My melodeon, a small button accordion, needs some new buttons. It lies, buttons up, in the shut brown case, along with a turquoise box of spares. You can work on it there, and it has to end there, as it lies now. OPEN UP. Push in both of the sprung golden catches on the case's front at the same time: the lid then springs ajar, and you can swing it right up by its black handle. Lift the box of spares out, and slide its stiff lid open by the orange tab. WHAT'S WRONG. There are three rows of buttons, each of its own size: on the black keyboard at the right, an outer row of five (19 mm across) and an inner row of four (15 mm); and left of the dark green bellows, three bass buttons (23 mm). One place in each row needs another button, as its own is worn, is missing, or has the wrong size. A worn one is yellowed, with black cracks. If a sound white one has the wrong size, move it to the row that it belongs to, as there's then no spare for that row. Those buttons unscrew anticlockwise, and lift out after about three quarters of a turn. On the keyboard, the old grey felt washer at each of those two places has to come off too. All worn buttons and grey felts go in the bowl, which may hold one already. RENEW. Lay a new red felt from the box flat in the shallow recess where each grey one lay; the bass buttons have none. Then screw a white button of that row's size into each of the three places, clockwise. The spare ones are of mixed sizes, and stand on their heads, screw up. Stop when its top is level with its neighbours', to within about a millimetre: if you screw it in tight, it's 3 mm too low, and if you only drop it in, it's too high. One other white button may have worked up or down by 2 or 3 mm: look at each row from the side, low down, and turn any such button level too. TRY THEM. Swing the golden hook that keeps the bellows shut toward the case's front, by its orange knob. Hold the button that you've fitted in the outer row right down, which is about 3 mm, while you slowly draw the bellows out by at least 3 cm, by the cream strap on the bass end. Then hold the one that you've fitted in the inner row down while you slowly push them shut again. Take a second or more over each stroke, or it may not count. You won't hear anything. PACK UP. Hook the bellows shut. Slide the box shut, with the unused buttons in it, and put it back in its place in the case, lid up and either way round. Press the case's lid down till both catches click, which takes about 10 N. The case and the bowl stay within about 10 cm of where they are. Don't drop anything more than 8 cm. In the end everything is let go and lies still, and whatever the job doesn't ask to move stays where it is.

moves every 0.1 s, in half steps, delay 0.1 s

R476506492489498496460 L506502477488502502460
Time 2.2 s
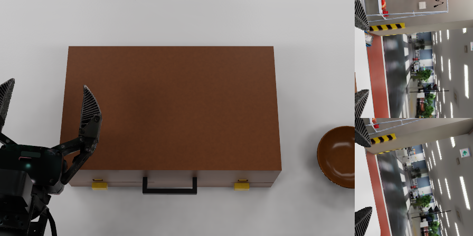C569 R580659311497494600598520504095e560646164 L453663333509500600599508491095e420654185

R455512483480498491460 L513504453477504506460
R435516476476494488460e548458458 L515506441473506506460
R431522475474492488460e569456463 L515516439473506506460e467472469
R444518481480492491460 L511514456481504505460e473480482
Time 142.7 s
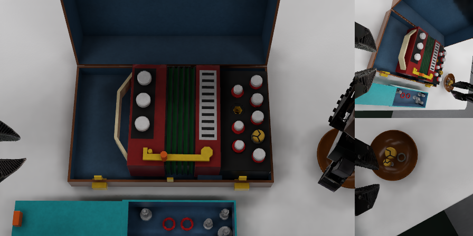C569 R554699304500600500449500414026e602590267 L441677306570568522531500405030e366591221

R449498486500520500500
R453498487500520500500
R440498481500528500500
R453500485500520500500
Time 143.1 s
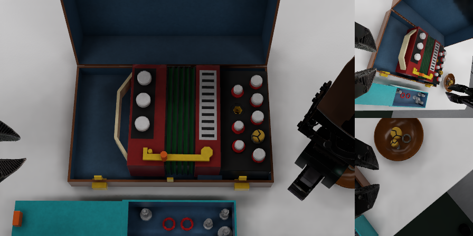C569 R541698300500600500432500427026e597594270 L441677306570568522531500405030e366591221

R457502485500520500500
R444500479500528500500
R454502481500520498500
R454502477500520498500
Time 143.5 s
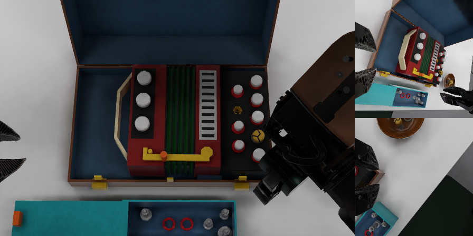C569 R533697297500600500422500437026e594595272 L441677306570568522531500405030e366591221

R441500475500528500500
R452502475498518500500
R454502477498518500500
R441500475500528500500
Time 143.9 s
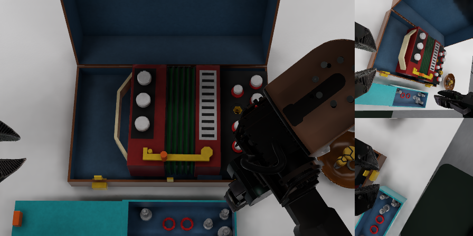C569 R523697294500600500413500451026e591597273 L441677306570568522531500405030e366591221

R452502475498520500500
R448500476498518500500e482532503
R438498478500526500500e478540501
R445500472498520502500
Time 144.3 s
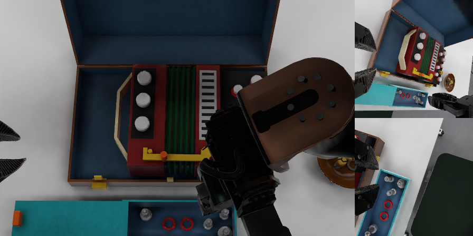C569 R512697291501600500405501468026e587602274 L441677306570568522531500405030e366591221

R452502475500520502500
R450500480500522502500
R447500472498518502500
R469500485498510500500
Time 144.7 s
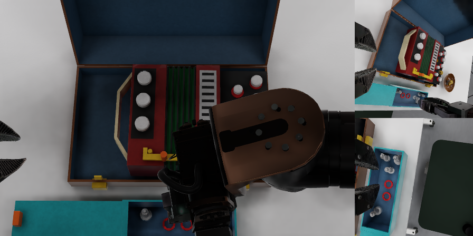C569 R501697286500600501401500485026e582608275 L441677306570568522531500405030e366591221

R475502486498508500500
R476504492500512500500
R474504488500510500500
R480504489500508500500
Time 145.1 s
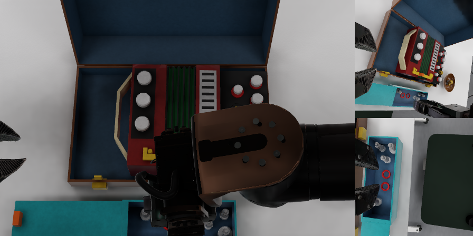C569 R497698285500600500400500492026e579610275 L441677306570568522531500405030e366591221

R482502491500506500500
R485502492500506500500
R483502493500506500500
R485502492500506500500
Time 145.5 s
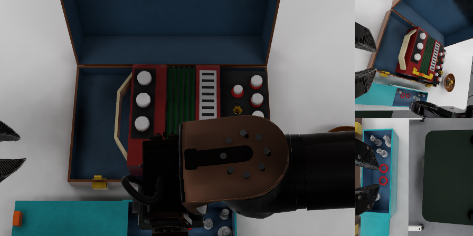C569 R494699283501600500400501497026e576612276 L441677306570568522531500405030e366591221

R487502494
R493500495
hold
hold
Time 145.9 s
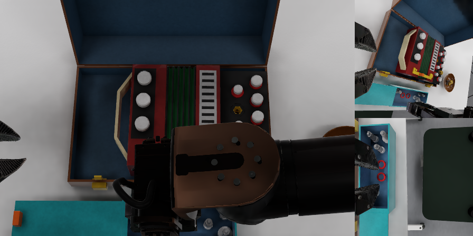C569 R492699282500600500400500499026e575613276 L441677306570568522531500405030e366591221

hold
R500504500500502500500
R500510498
R500524498
R500538500
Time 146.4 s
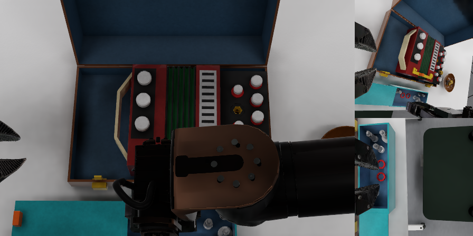C569 R491701283500600500400500500026e574614275 L441677306570568522531500405030e366591221

R502546498
R504544497
R504528497
R504524497
